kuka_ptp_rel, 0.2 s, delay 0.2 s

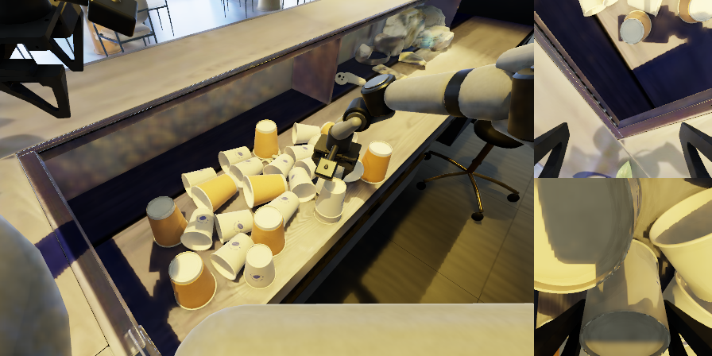R joints -72 16 -85 -48 -20 -34 -56, 564 -114 82, 2 -2 -100, 46 89 -1, 58. L joints -78 101 -46 -137 9 40 -86, 384 315 416, 19 10 -98, -96 -19 -21, 89. Torso joints 640. Base. Camera 62 60 574, 70 0 -71, 0 -100 0

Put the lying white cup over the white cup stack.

R: PTP_REL {A1 -4.18, A2 2.41, A3 -0.57, A4 -4.94, A5 7.22, A6 8.26, A7 -4.31}
R: GRIP(56.1)
